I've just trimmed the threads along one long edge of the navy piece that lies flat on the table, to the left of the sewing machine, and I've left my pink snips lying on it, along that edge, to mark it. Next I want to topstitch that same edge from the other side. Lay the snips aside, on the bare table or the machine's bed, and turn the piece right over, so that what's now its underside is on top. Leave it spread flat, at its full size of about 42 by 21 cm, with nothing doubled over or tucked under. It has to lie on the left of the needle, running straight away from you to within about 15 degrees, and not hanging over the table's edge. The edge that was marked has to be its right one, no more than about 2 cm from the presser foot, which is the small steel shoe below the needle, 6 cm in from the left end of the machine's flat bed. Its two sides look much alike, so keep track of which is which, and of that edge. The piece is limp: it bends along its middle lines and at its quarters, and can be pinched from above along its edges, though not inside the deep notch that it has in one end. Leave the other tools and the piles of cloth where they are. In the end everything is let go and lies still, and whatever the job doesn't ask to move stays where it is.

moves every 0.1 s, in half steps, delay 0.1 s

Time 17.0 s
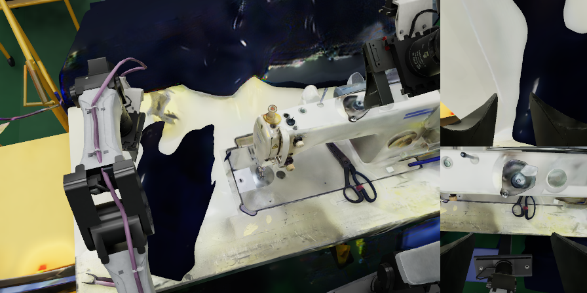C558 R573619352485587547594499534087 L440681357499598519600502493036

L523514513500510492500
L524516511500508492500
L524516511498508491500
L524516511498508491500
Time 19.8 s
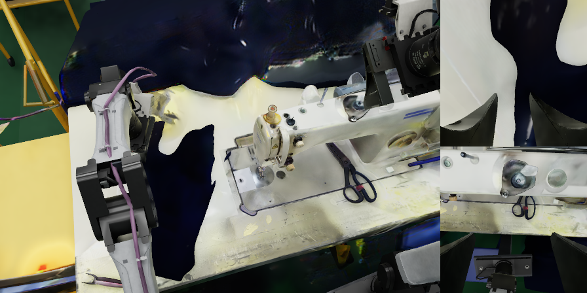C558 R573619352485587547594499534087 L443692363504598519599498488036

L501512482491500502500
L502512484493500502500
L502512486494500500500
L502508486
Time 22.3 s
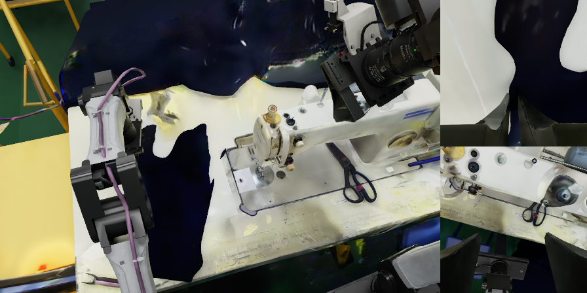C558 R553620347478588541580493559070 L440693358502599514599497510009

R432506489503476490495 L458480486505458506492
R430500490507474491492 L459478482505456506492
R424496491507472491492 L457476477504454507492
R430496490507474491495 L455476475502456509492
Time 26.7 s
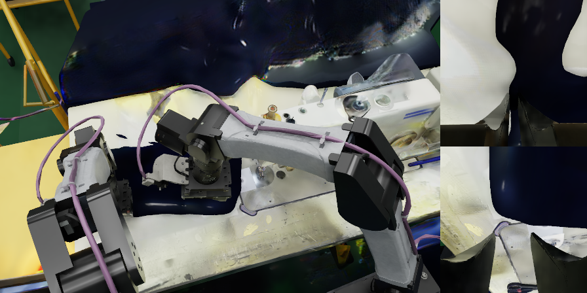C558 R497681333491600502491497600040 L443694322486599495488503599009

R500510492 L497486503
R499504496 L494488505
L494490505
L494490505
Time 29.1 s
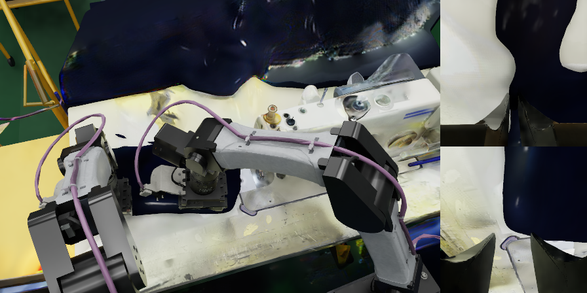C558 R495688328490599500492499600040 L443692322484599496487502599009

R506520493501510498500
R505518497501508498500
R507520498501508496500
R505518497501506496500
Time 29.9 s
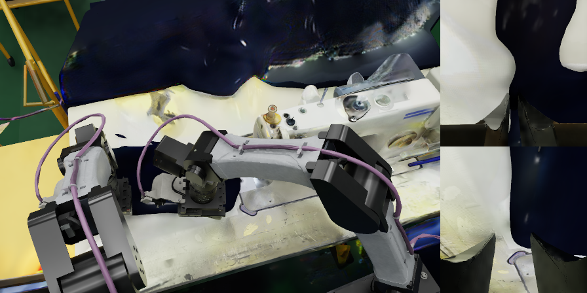C558 R495694327490599500495500600040 L443692322484599496487501599009

R508504500
R506502500
R508502500
R508502500
R508500500
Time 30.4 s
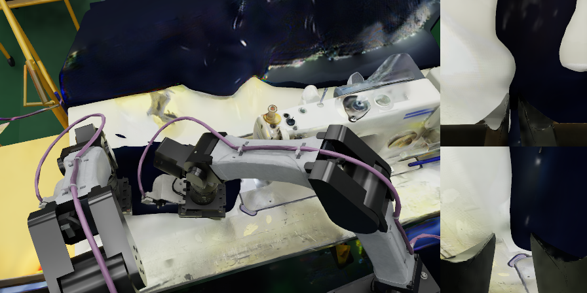C558 R495695327490599500496500600040 L443692322484599496487501599009

R506500502
R506498502
R504498501
R504498501
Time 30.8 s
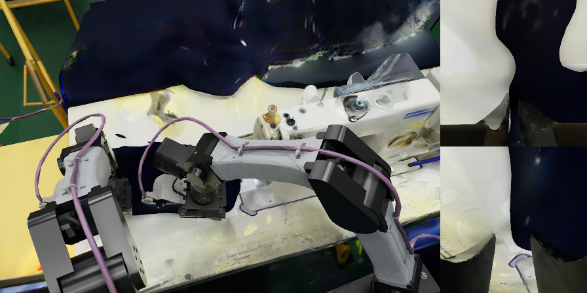C558 R495695327490600500497500600040 L443692322484599496487501599009

hold
R502498501501500498461
R502498501500500500461
R497498497499500502482
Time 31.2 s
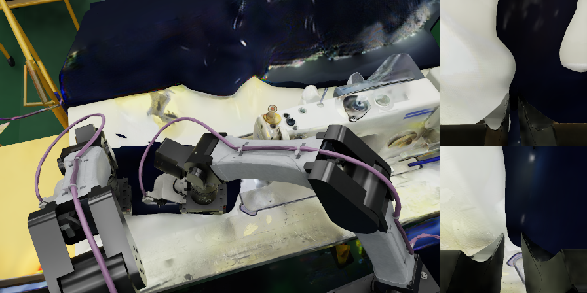C558 R496695328491600502497498600010 L443692322484599496488502599009

R497498497498500501492
R497498497498500501492
R497498497498500501492
R497498497
R497498497
R496498499
R496498499
R496498499
R496498499
R496498499
R496498501
R496498501
R496498501
R496498501
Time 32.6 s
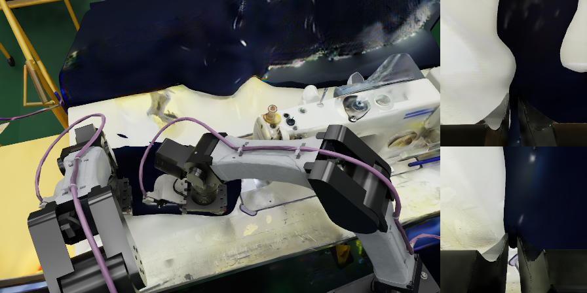C558 R496695327491600501497499600010 L443692322484599496488502599009

R498500501
R498500501
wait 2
R503458488512498501492 L505464483512504501492
R512418474523498500492 L510426465523510500492
R515380469535496500492 L517394455534514499492
R514354475545496503492 L517382457538516498492
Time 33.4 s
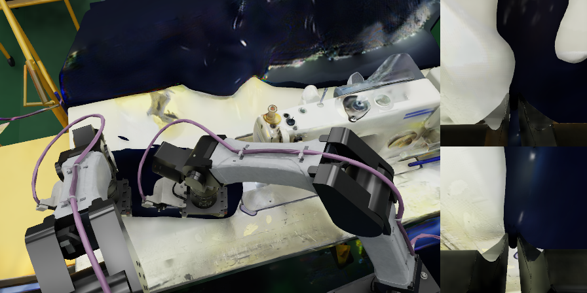C558 R497690324493600503496497600009 L444685320482598503489495599009

R514358494551494502492 L516394465538516498492
R515366513556492501492 L517406470537514500492
R515370521558490500492 L517412470537514500492
R514366523563488499492 L518412472539516503492
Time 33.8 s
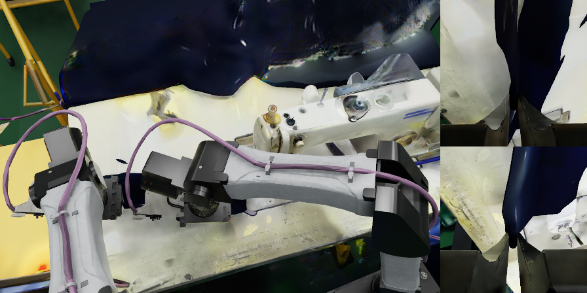C558 R498668317492597523490476597009 L445663315479593530492468595009

R510368515558488502492 L517412471534528504492
R509372507551488502492 L516418465526540503492
R509374496545488503492 L516422459521550506492
R505376489544488506492 L515414463523556509492
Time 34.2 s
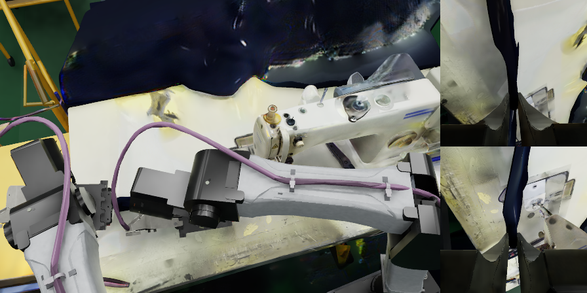C558 R498652314492591540480459589009 L446650309481587545501454589009

R504406499535492508492 L514430481521548508492
R506438514527498508492 L516456496517536507492
R511460526522502504492 L518482503510526503492
R511470526518502503492 L516490502506520500492
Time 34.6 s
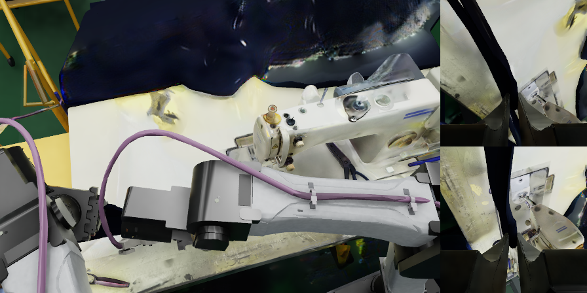C558 R497644311488588547478452585009 L445642306484583553514449585009

R510470524516502502492 L514490502506516500492
R510472522516502502492 L514490502507514498492
R509474519513500504492 L512490501507512498492
R506480514510500503492 L508492500504508499492
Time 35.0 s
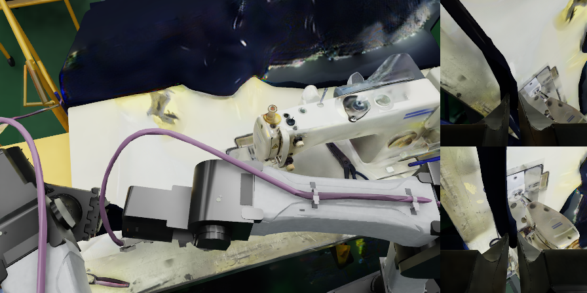C558 R498642312488586550478448583009 L446642307487583555518448583009

R507488510 L504494499
R505496506
hold
L496500501
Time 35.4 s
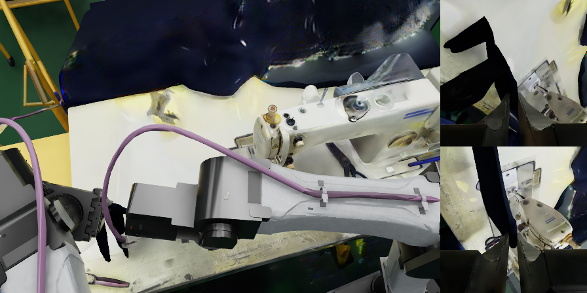C558 R498639314487584553479445581009 L447641307489582556521446582009

hold
L496500501
L496500501
R501504498 L496500501
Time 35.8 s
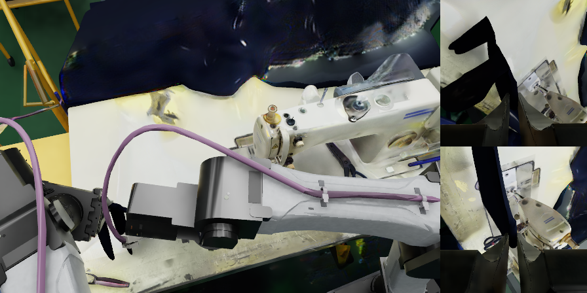C558 R498639314487584553479445581009 L447641307490582557521446582009

R501504498 L496502499
R501504498 L496502499
R501504498 L496502499
R501504498 L496502499
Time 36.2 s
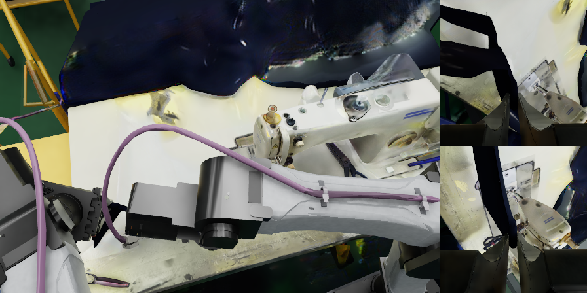C558 R498639314487584553478445581009 L447641307489582557521446582009

R501504498
hold
hold
hold
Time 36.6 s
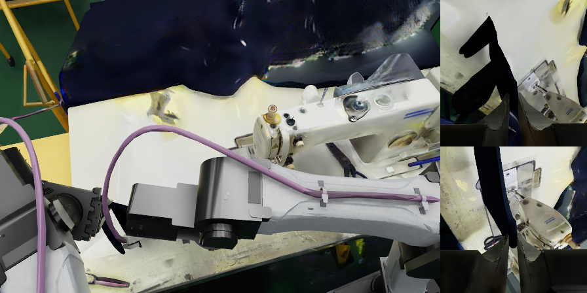C558 R499640313487584553478446581009 L447641307489582557520446582009

hold
hold
hold
hold
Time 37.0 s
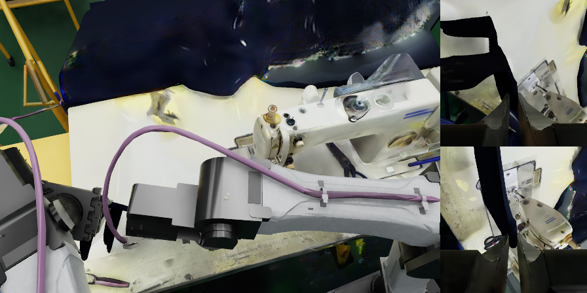C558 R499640313487584553478446581009 L447641307489582557520446582009

hold
hold
hold
hold
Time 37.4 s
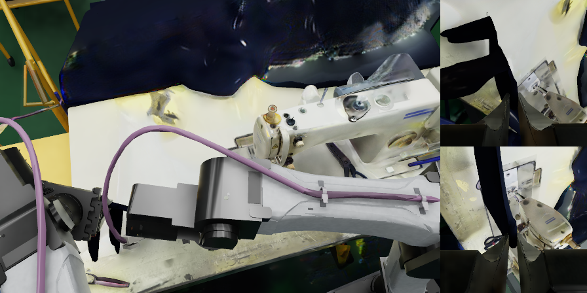C558 R499640313487584553478446581009 L447641307489582557520446582009

hold
hold
hold
hold
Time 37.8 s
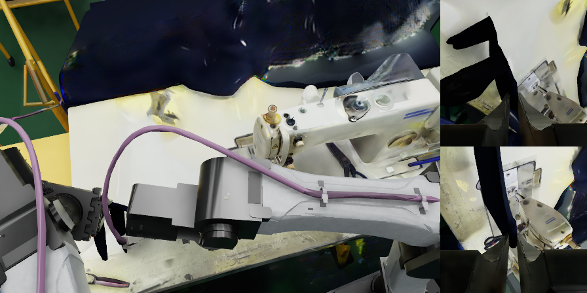C558 R499640313487584553478446581009 L447641307489582557520446582009

hold
hold
hold
hold
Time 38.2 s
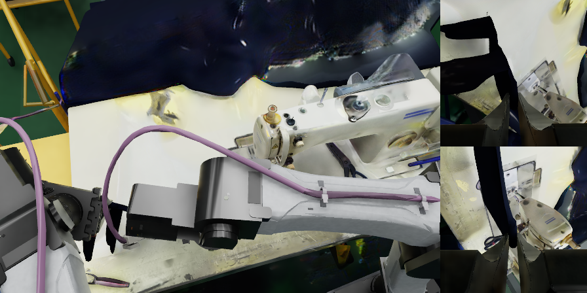C558 R499640313487584553478446581009 L447641307489582557520446582009

hold
hold
hold
hold
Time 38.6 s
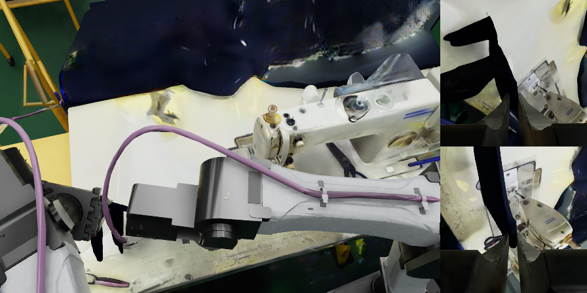C558 R499640313487584553478446581009 L447641307489582557520446582009

hold
hold
hold
hold
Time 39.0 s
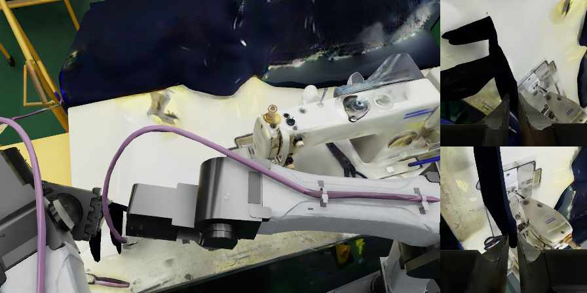C558 R498640313487584553478446581009 L447641307489582557520446582009

hold
hold
R492496527 L494504529499502487492
R482492555499500502492 L485506558499504473492
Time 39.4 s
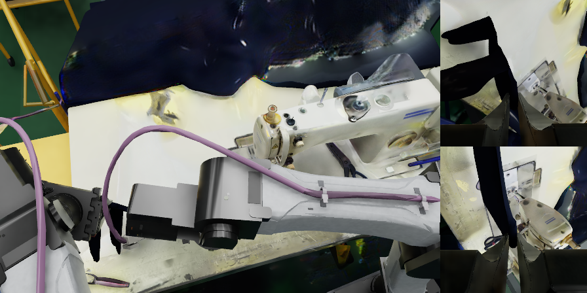C558 R498640313487584553478446581009 L447641308490582556520446582009

R481490559 L487506559500506471492
R480500569500500500492 L491510562502506471492
R475512574502502501492 L487510567503504476492
R471516579 L483518572500502477492
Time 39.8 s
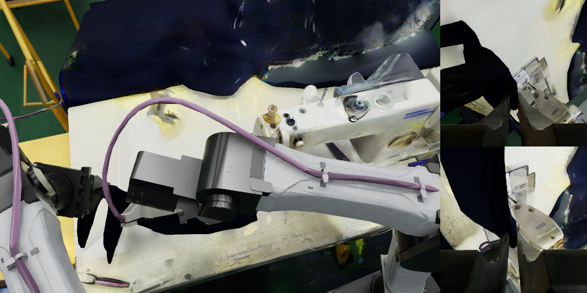C558 R496639323484584552481446582009 L443643319503583555513445582009

R472524582501504498492 L487526575500502477492
R474530582501504498492 L490528578500502479492
R475534586500506500492 L491528583500502479492
R484530562 L500522556501502484492
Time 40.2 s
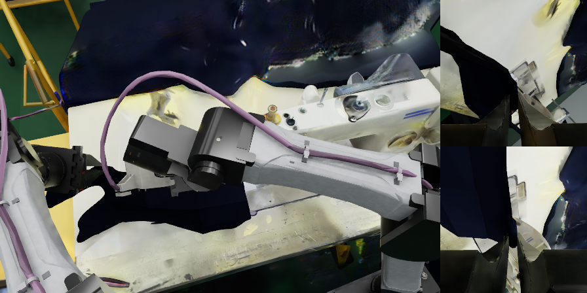C558 R492642335482583552485445582009 L439648331512583554507445583009

R485536560497504495492 L501530554498500485492
R481542565495506496492 L497532560496498486492
R479550581494508498492 L492540577494496486492
R486544563495506496492 L501532554495498488492
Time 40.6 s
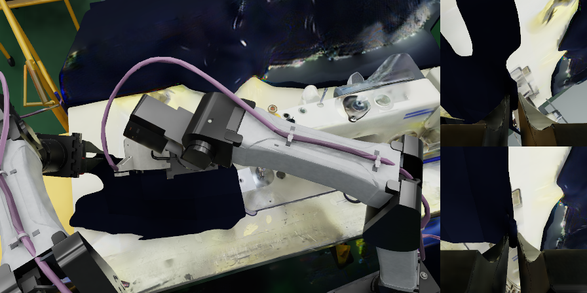C558 R489645342483584551486447584009 L436652339516584552504447584009

R485548558495504496492 L502536551493496488492
R482550563494506498492 L499536556493494488492
R478560575490508497492 L495548569490494485492
R488556557491506495492 L505542547489496487492
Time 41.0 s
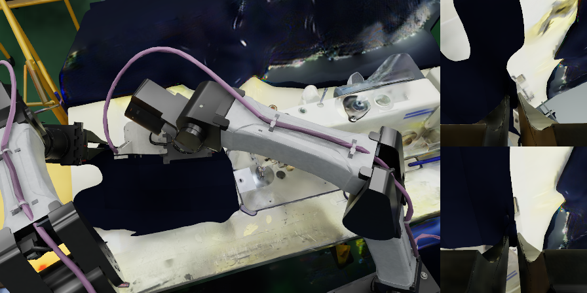C558 R486652352483586549490449585009 L434659349519585549500450587009

R489562551489504495492 L506548543487494486492
R486562554487504496492 L503550547487492488492
R483574566485506496492 L498560558485490487492
R492568550487504494492 L507552540487492488492
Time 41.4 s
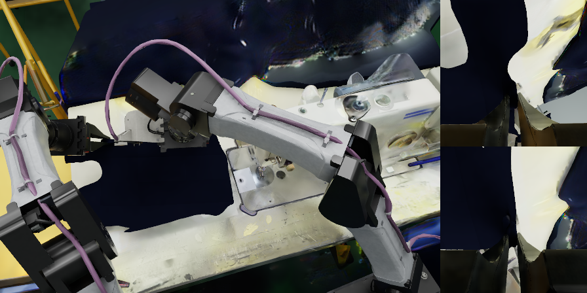C558 R484659360485588545492453588009 L431667357521587545495455589009

R496574544487504496492 L513560533485490494492
R496574543484502498492 L511560534484486498492
R496588551482500497492 L509570540481484501492
R499578539485500494492 L511560528484486499492
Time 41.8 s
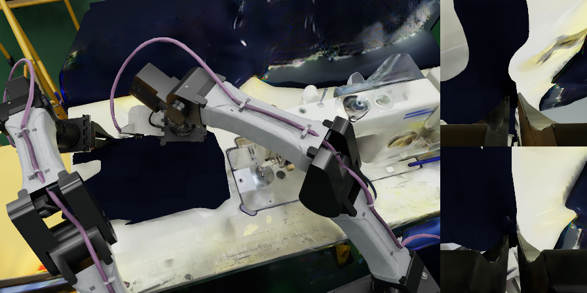C558 R483666366486590541493458591009 L431674361520589540492460591009

R503580532487500494492 L513560518483486508492
R501574527488498497492 L513550518487486515492
R500570523488498499492 L512548516487486517492
R506578516487498496492 L516550502484486520492
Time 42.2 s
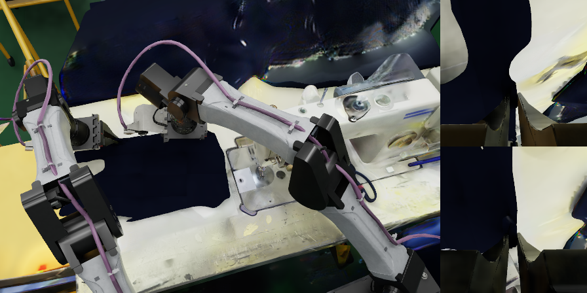C558 R484674371487592537493462592009 L431681366512592537490464593009

R505580512488498497492 L515546498485486523492
R507574506489498495492 L514540494486488525492
R507562504489500495492 L512516489489488518492
R507556504490502497492 L510498493493490517492
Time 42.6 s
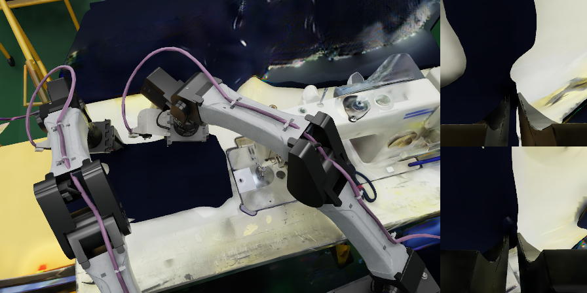C558 R484681372487593534491464593009 L432690367499595531492469595009

R507558506490502497492 L508492494495490517492
R509560505491502495492 L509494496497492518492
R511558505491502495492 L509496496496492520492
R511562505489504495492 L510498495496492520492
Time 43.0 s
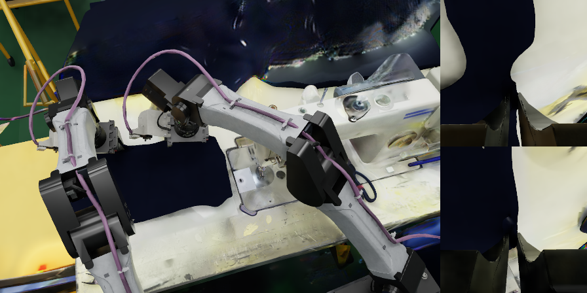C558 R484683373486593534491465593009 L432691367492595529492470595009

R512562503489504495492 L510498495497492518492
R512556503491504495492 L508496494496492513492
R510548503493502496492 L508494494498492508492
R508542502493502496492 L508494494499494504492
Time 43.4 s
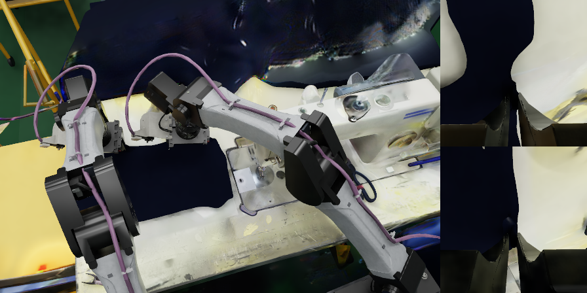C558 R485686373487593533491466594009 L432691367484595528494471595009

R508538502493502496492 L508494494499494502492
R508538502493504496492 L508494494499494502492
R508536502493504496492 L507494496499494502492
R506532502492504498492 L507494498
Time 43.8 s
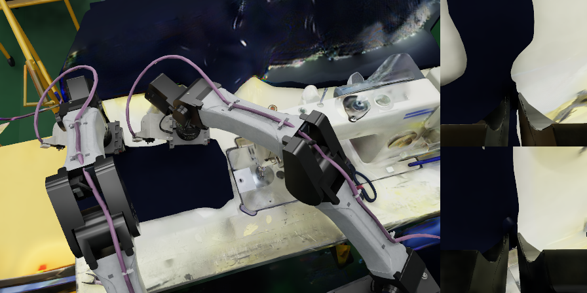C558 R485688373488594532491467594009 L433691366483595528493471595009

R502516501 L504494499
L503496503
R494494500 L501496502
R496496501 L501496502
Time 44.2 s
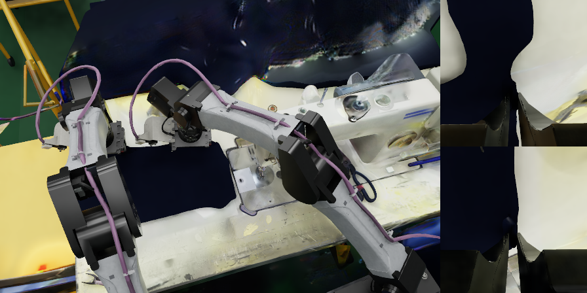C558 R486691374489595530491469595009 L433691366482595527492472596009

L501496502
L501498502
hold
hold
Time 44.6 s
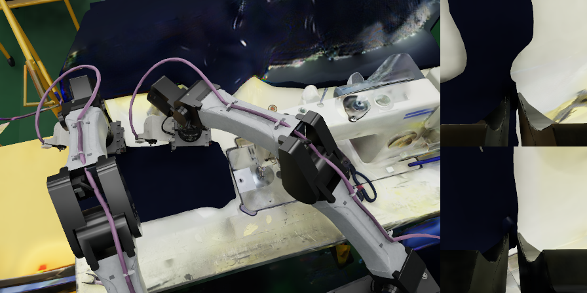C558 R486691374489595530491469595009 L433691366481595527492471595009

hold
hold
R499500498500500500520
R499500498500500500520
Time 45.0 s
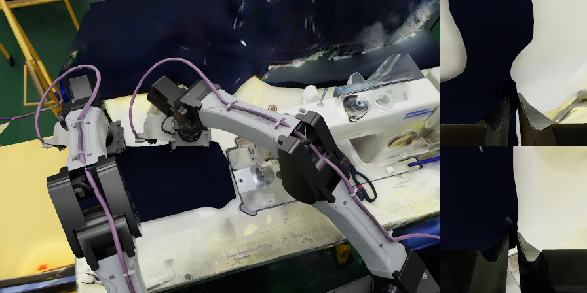C558 R486691374489595530492469595011 L433691366481594527492471595009

R499500498500498500516
R500500500
R500500500502494499500 L502500499498506499492
R500500500503494497500 L502500499498506499492
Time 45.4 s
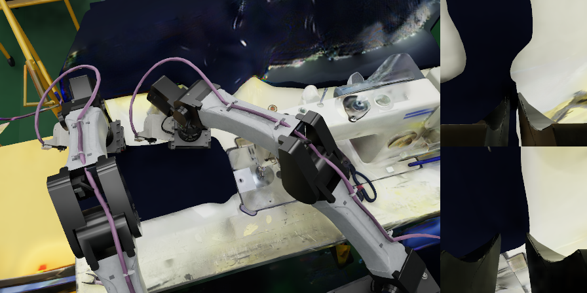C558 R486691374489595530495469595028 L433690366481594527490470595009

R504470495502500499500 L506498500502514501492
R506442487504506501500 L510498501506524500492
R502412484507512506500 L514500502508530500492
R493410494511514512500 L514500496504526499492
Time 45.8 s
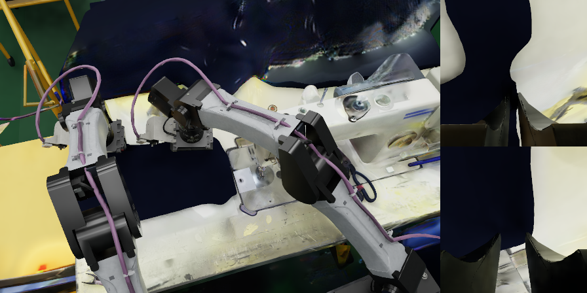C558 R488691372492596527494472596028 L434690368482593531495468594009

R491386493514516517500 L514502494502528499492
R496370486516518517500 L516502494504530499492
R497356480517520520500 L521502493507534498492
R490374485518516518500 L517502492504528499492
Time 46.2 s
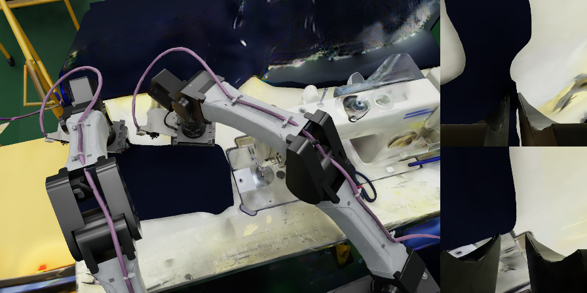C558 R490680370492596528503472596028 L436690368487592538507463593009

R496380476515514519500 L515502490502526499492
R506388466512516518500 L515504492500524500492
R520386454507516519500 L517504492500526500492
R515406461506514514500 L513504491500522500492
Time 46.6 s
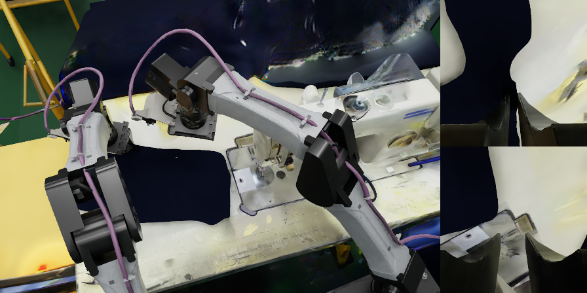C558 R491667366488594532512469594028 L438690368491591540516462591009

R519410456504514514500 L517504492500522500492
R521418448502514513500 L521504493498524499492
R526410439501514517500 L524504495498526499492
R518418451502512515500 L523502494500524500492
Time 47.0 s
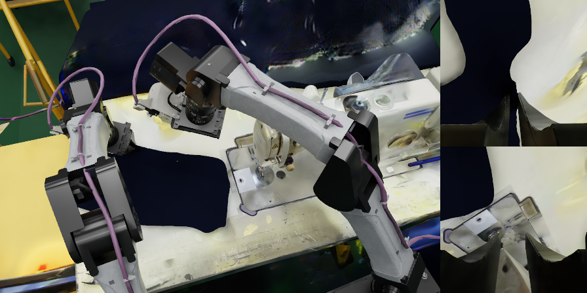C558 R494659361486593533519470594028 L439690368495591541523462589009

R519414449501512517500 L526502497500524500492
R522418446501514517500 L528502498500526500492
R522410438501514519500 L532502497500528500492
R517420447501510517500 L528502498500524500492
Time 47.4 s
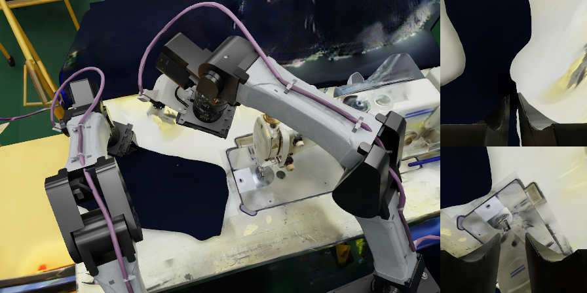C558 R498649355484593534526471592028 L440690367498591541530461587009

R519420447501512519500 L534502497500526500492
R524422445501514517500 L538502498499526498492
R530412438501514519500 L542502498499530498492
R523420450503512520500 L537502500501526498492
